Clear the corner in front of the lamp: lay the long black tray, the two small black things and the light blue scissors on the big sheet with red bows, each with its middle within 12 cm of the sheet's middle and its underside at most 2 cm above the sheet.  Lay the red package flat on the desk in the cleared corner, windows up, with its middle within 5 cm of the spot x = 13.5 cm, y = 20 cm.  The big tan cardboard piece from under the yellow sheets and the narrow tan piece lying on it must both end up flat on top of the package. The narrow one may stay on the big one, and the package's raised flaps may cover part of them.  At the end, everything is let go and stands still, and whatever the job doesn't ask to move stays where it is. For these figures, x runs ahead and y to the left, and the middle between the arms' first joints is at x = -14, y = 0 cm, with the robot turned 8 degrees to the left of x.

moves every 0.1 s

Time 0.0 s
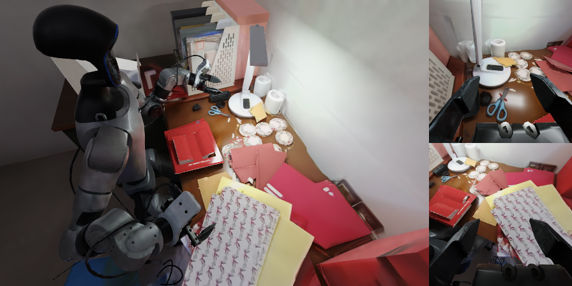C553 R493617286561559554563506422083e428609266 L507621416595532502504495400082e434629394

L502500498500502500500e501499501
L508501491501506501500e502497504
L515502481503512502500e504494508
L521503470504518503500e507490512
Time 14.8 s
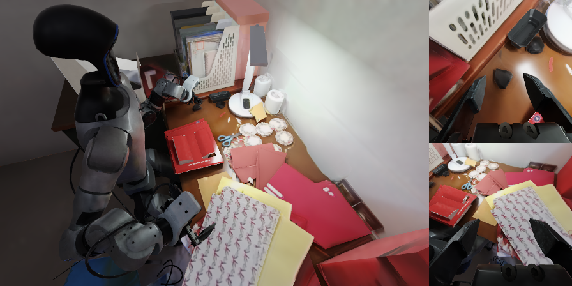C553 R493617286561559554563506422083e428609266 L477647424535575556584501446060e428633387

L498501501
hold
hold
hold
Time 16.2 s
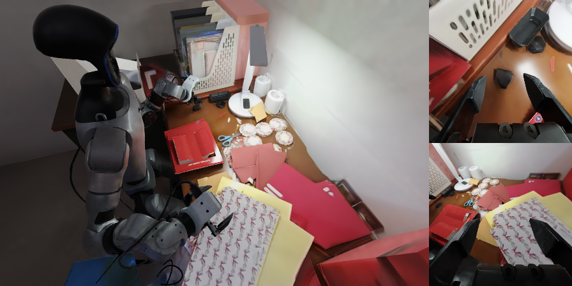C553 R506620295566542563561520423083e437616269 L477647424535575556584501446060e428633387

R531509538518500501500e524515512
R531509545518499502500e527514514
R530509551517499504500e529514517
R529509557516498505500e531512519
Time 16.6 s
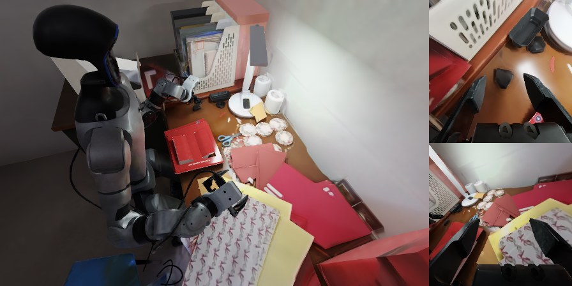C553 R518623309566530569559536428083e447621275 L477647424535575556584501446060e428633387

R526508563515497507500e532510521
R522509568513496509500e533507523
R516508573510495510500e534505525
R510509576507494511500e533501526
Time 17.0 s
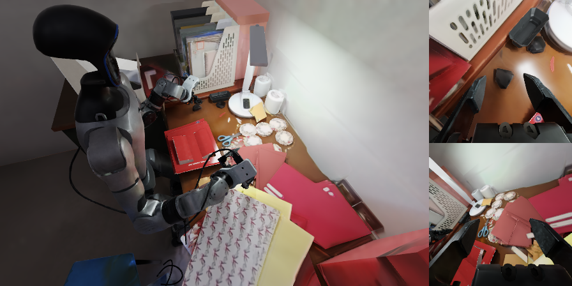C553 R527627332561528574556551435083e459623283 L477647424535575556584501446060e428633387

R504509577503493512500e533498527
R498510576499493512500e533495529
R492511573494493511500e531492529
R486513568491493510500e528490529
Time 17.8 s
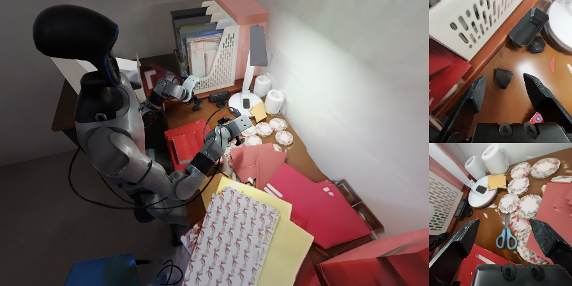C553 R522638372546558567551545426083e478617303 L477647424535575556584501446060e428633387

R486513526479498499500e517482526
R490510518479499497500e515481524
R493507512480500495500e512482522
R496503507482501494500e510483519
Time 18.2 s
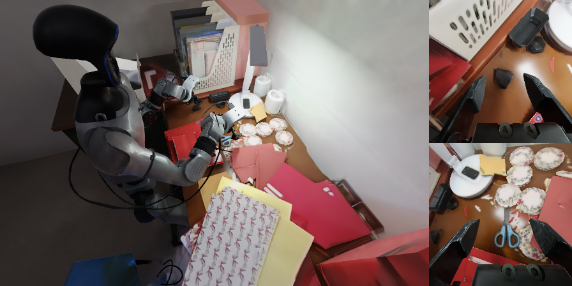C553 R520643377549572549551522417083e483611311 L477647424535575556584501446060e428633387

R499500504484502493500e508484517
R501497502486502493500e506486515
R502495502489501494500e505488513
R502493502492500494500e504490510
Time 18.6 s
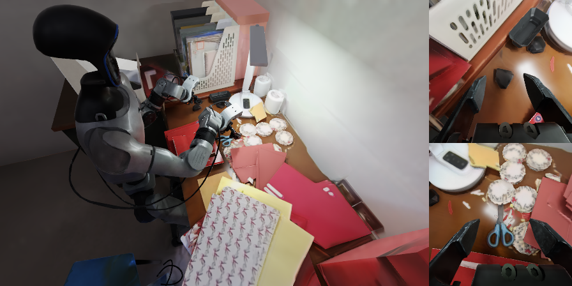C553 R520645375555576534549503413083e485607315 L477647424535575556584501446060e428633387

R502492504496500496500e503492507
R500491506499499497500e502494505
R500491507
R500490508502498498500
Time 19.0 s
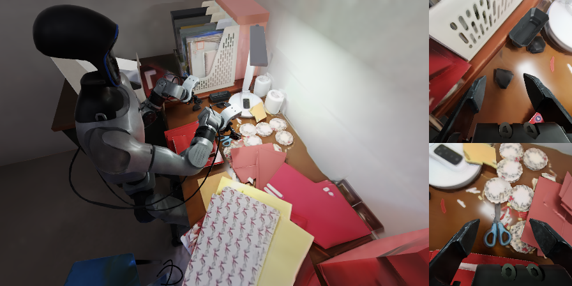C553 R520646374556577530549499413083e485606316 L477647424535575556584501446060e428633387

R501489508502499498500
R501489508502498498500
R500492506
R500495504
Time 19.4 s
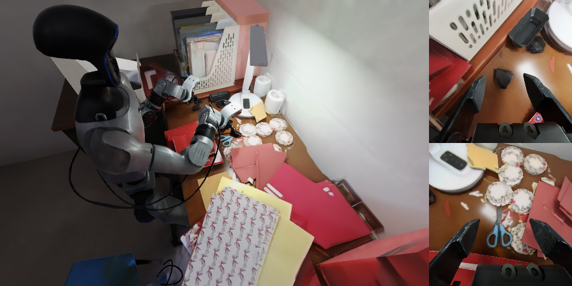C553 R521644376557575532550499413083e485606316 L477647424535575556584501446060e428633387

R500497503
R500498502
hold
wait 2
L501502502500507500500
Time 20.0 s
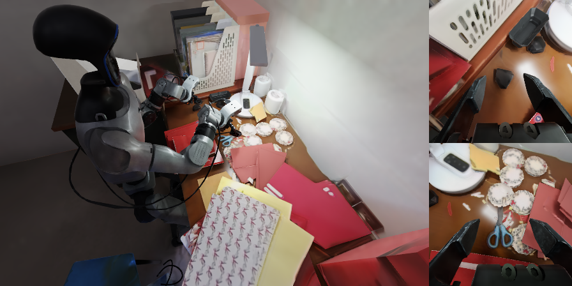C553 R521643376557575533550499413083e485605317 L477647424536575556584501445060e427633388

L503504503500514500500
L504507504500519501500
L504509502499520501500e476488526
L503509504499519501500e474484528
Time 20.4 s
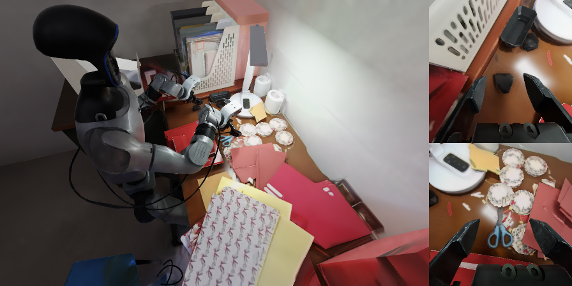C553 R521643376557575533550499413083e485605317 L478648426547575547569502428060e422630395

L504509503499519500500
L504506499498512499500
Re497505501 L500504501499504500500
R501506501500500500460e496506502 L499502501
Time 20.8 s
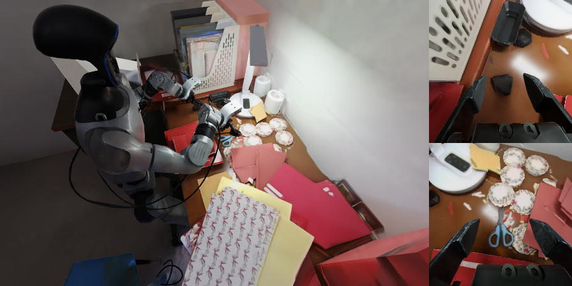C553 R520643377556576533551500414076e485606317 L480650426553575539559500419060e417626401

R503512501500500499460 L498502503
R504516500499500499468 L498501503e495496505
R503517501499499499488 L498500503e494495506
R502513500
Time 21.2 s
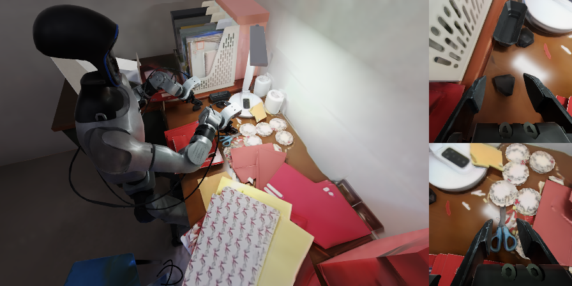C553 R521647378556575534551501414037e484607318 L480650427553575539559501419060e416625402

R502513499 L500503500
R501513500 L499506501
R501514500499499499500 L499507501
R501513500 L499507501
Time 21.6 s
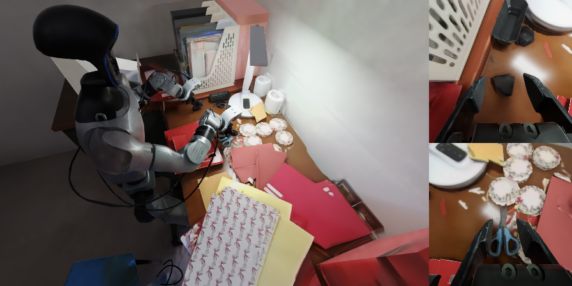C553 R521651379556575534552500414037e483608319 L480651426553575539559500419060e416626401

R501512500 L499506501
R501511500499499499500 L499506501
R501510499 L499506501
R501507498 L499504501
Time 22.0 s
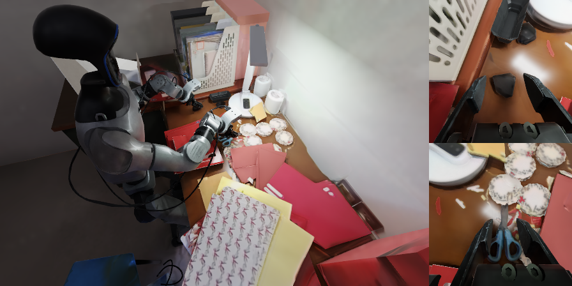C553 R522654379556575535553500415037e482608320 L480653426553575539559500419060e415626401

R500507499 L499504501
R499508499 L499504501
R500509498 L499505501
R500508498 L498506501
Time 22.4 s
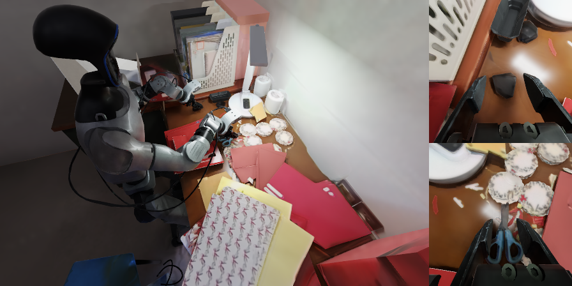C553 R522655379556575535553500415037e482609321 L480655426553575539559500419060e415626400

R500508498 L499506501
R499508499 L499505501
R499508499 L499505501
R499508498 L499505501
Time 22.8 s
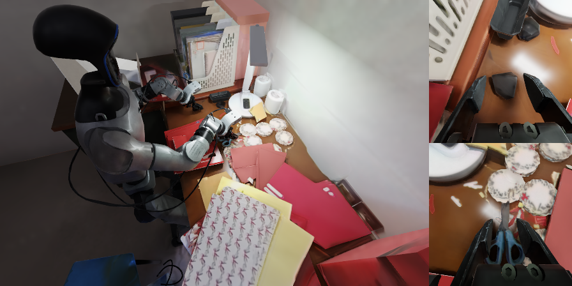C553 R522657379556575535553500415037e481609321 L480656426553575539559500419060e414626400

R500508498 L499505502
R499508499 L499505502
R499508498 L498506501
R499507498 L498505501
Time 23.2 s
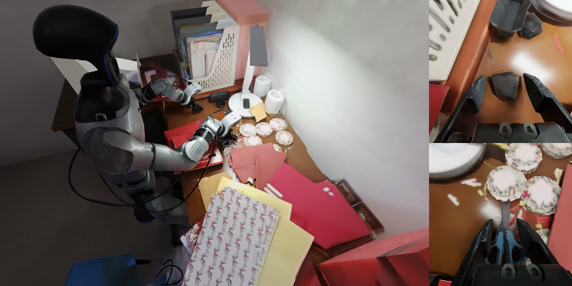C553 R522659379556575535552500415037e481610322 L480658426553576539559500419060e414626400

R500506498499499499463 L499503501501500500460
R499504499499499499463 L499501501501500500460
R499503499499499500479 L499501501501500500460
R498503499499499500488 L499501501501500500460
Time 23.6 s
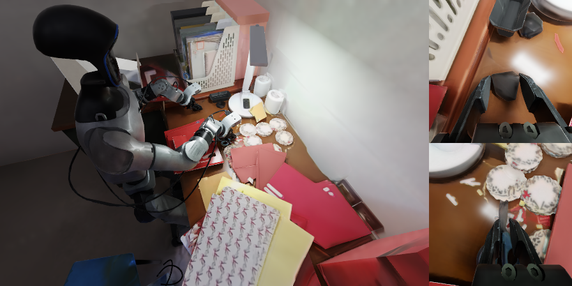C553 R522659379556575535553501415013e480610322 L480658426553575539559500419045e414626400

R498503499499499500488 L499501501501500501460
R498503499499499500488 L498501501501500501460
R499503499 L498501500
R499503499 L498501501
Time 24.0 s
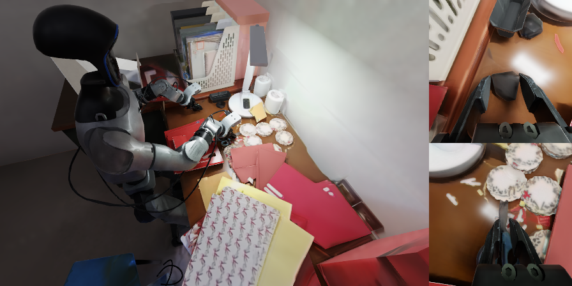C553 R522659379556575535553500415013e480610322 L480658426554575539559500419045e414626400

R499503498
R499503498
R498502498
R499502498
R499502499
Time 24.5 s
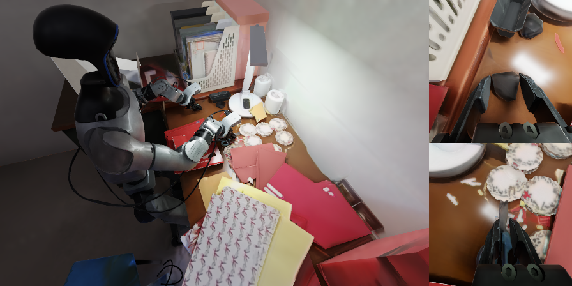C553 R522659379556574536553500415013e481610322 L480658427553575539559500419045e413626400

R499502498
R499502499
R499502499
R499502499
R499502499
R499502498
R499502499
R499502499
R499501499
R499495498 L501495499
R499490498 L502489498
R500484499 L503484496
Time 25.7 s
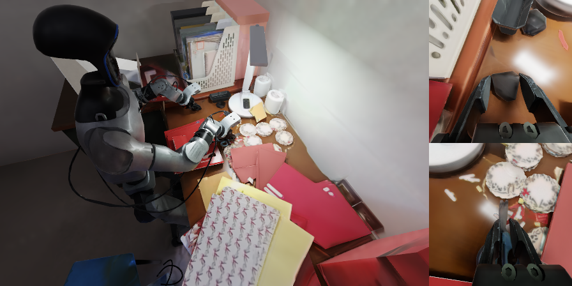C553 R521660378556576534554498416013e481610321 L478658427551576540559503420045e414626400

R502478502502502499490 L507479495499501497490
R503473505504502498490 L511475496499501495490
R503471507505501498490 L512475496499501495490
R504471506505501498490 L511475496499500495490
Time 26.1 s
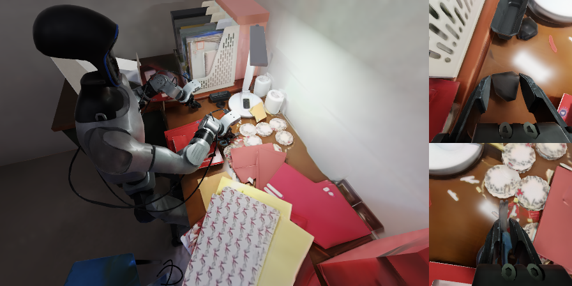C553 R520655376555577532553497415013e482609318 L479653425550577540559504419045e416626401

R505473507505501498490 L510478496499500496490
R505474503505501498490 L513484492499501496490
R505476499505502497490 L516489488499501496490e508499502
R503476496505503497490 L517493486499501496490e508500501
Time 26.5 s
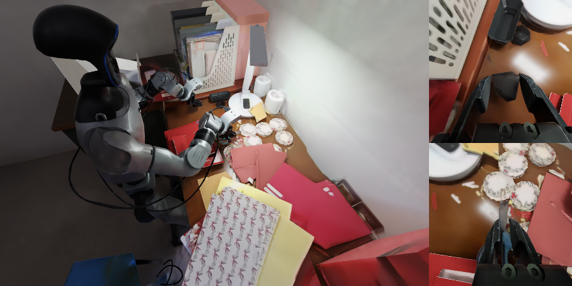C553 R520651374556576531552497415013e483609316 L481650423550577540558504419045e419626401

R501478496505503497490 L518493484499502496490
R502477495505503497490 L519493484499501495490
R503477495506503497490 L519493483498501495490
R503478494506503497490 L519492484499501496490
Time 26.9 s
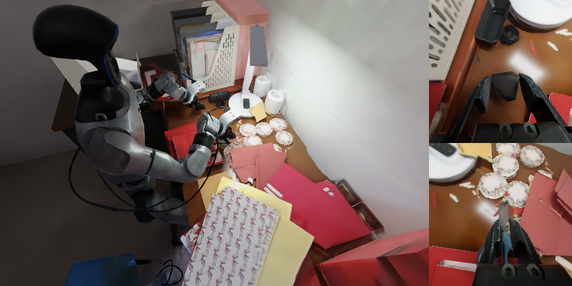C553 R520648370558575530550496414013e484610312 L484650419551577539557503418045e422627400

R503479495505503498490 L518491487500501496490
R503479495505503497490 L517493485499501496490
R502480493505503497490 L517495485498501496490
R502481491506503497490 L518494485499501496490
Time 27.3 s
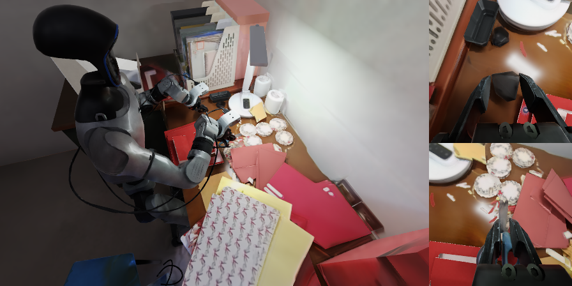C553 R519645365560574529548496412013e484610307 L488650414552576538556503417045e426628398

R502481492506503497490 L518494486499501497490
R503481492506504497490 L518494485499501497490
R503480491505504497490 L518494485499501497490
R504480491506504497490 L518494484499501496490
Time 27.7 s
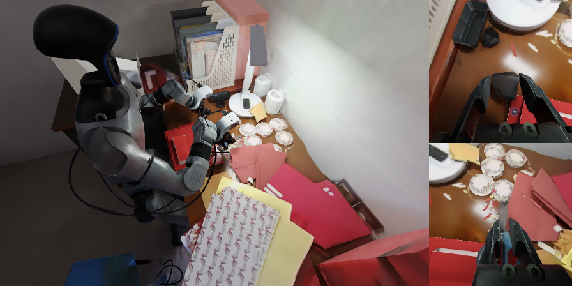C553 R519643360562573528545496411013e483611302 L492650410552577537555503417045e430629396

R503481492506504497490e496504491 L517493486499501496490
R503482491506504497490e495505492 L518493485499501496490
R504481490505504496490 L518493485499501496490
R506480489504504495490 L519493484499501496490
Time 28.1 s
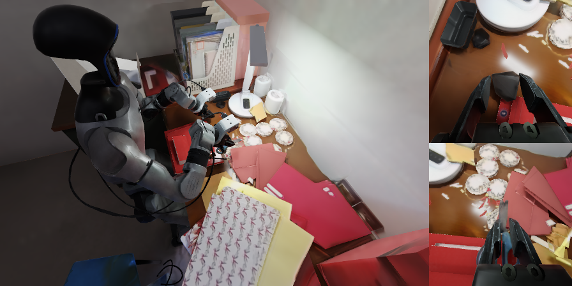C553 R518641356563573528543498410013e481613299 L495650406553577537554503416045e432629394

R505481489504504496490 L518493484500501497490
R503482489505504497490 L519493483500501497490
R503483488505504497490 L518493483499501497490
R503483489505504497490 L518493484499501496490
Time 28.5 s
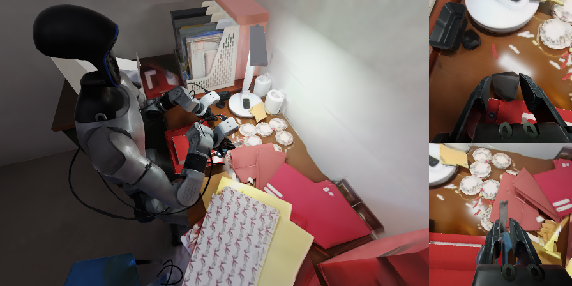C553 R518639350566571525539496408013e480613294 L499651401553577537554504416045e436629391

R503483490505504497490 L518492485499502496490
R503484490505504497490 L518492484499502496490
R503484488505504497490 L519492483499502496490
R503485487505504497490 L519492482499501496490
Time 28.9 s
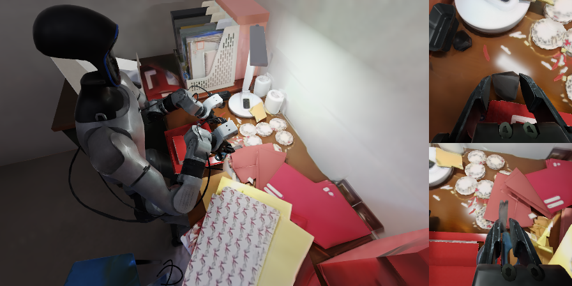C553 R517637345567570524537497407013e478613290 L503651397553577536553504415045e439629388

R503485487505504497490 L519491482499501496490
R503485488505504497490 L519491482499502496490
R503484488505504497490 L519491483499502496490
R503485487505504497490 L519491482499502496490
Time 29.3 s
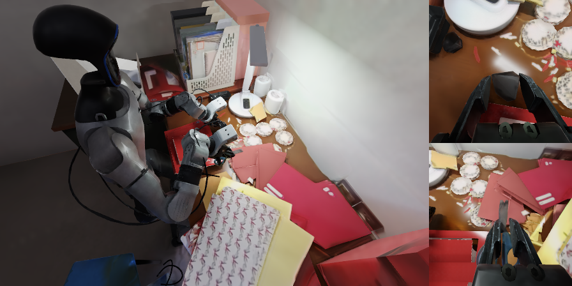C553 R517635339569569523534497406013e476612285 L506652393553577536552504415045e443629386

R503485488505504497490 L519491482499502496490e513497486
R503486488505503497490 L517495484499502495490e510498486
R503486488505503498490 L516498487499501496490
R503487486505504498490 L515499491500500496490
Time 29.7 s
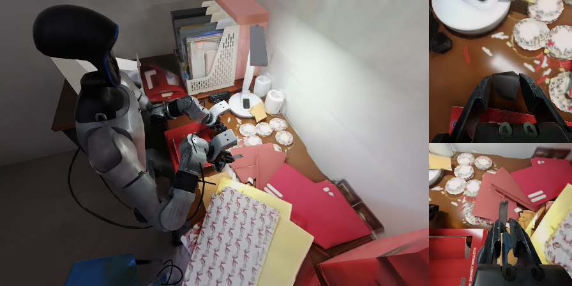C553 R516634334570569521532497405013e474611281 L509653389553577535551504414045e445629382

R503487487505504498490 L515501487499501496490
R503487487504504497490 L516499486499502495490
R503487487504504497490 L517499485499502495490
R503487486504504497490 L517499485499502495490
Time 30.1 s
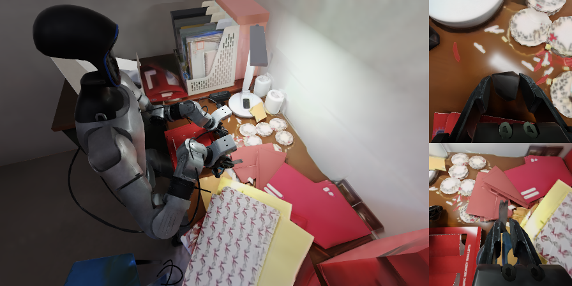C553 R515634329570569520529498404013e471609276 L511658387553578535551504414045e445629381

R504487488504503497490 L516497487499502494490
R504488489505503497490 L513495489500502495490
R504489488505503497490 L509495490499502497490
R504489486504504497490 L507496491499502498490
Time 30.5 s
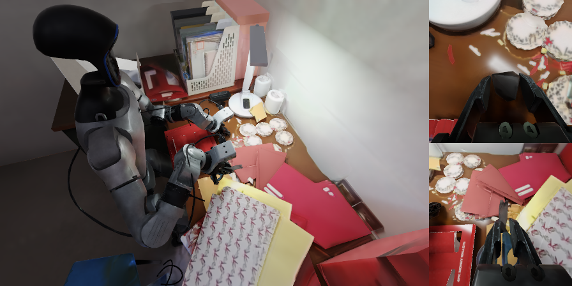C553 R515634323570569519526499404013e468607272 L513658386555576536552503415045e446628380

R505487485504504497490 L506497491499503498490
R504487485504504497490 L506497491499503498490
R504488485504503497490 L506498492499503498490
R504488486504503497490 L505499492499502498490
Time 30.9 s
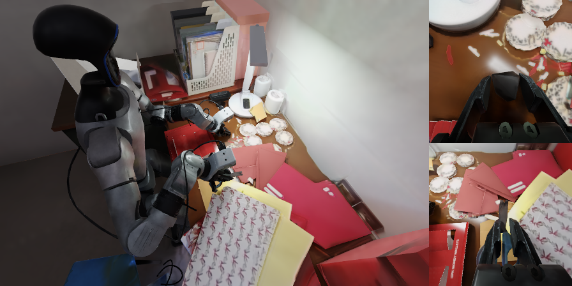C553 R514633316570570517523500403013e463604267 L514658386555575536552503414045e446628380

R505488489503503496490 L505499492499502498490
R505488489503503496490 L504499492
R505488488503503496490 L503499492
R505488485503504496490 L503499493
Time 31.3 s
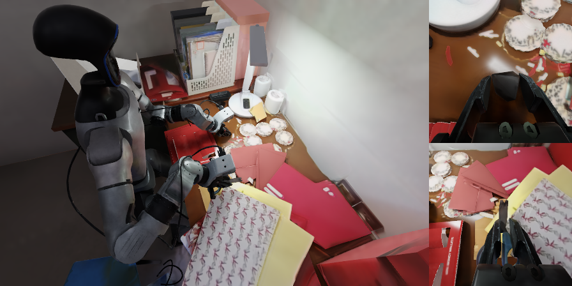C553 R513634312570570516521501402013e460602264 L514658386556575536552502415045e446628380

R506487485503504496490 L503499493
R506487485503503496490 L503499492
R507487485503503496490 L502499493
R507488484503503496490e487497495 L502499493
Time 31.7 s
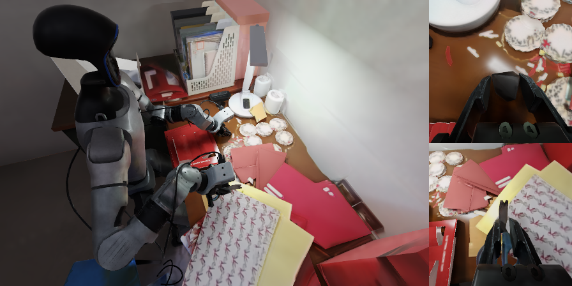C553 R512633305569571515518502402013e454599261 L514658386556575536552502415045e446628380

R507488486502503495490e490499497 L502499493
R507488486502503495490 L502499493
R507488484501503495490 L502499494
R507489483501504496490 L502498496
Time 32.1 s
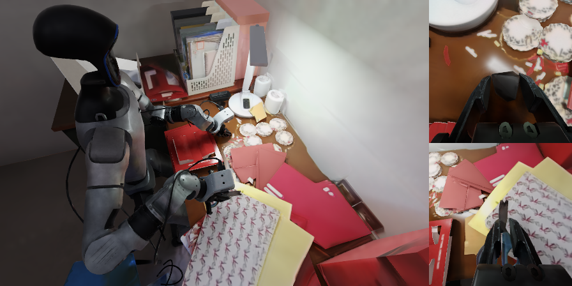C553 R512633301569571514516504401013e450598260 L515658385557574535551502414045e446628380

R508488482501504495490 L502498497
R508489483501503495490 L502498497
R507489482501503495490 L502498498
R507489482501503495490 L501499499
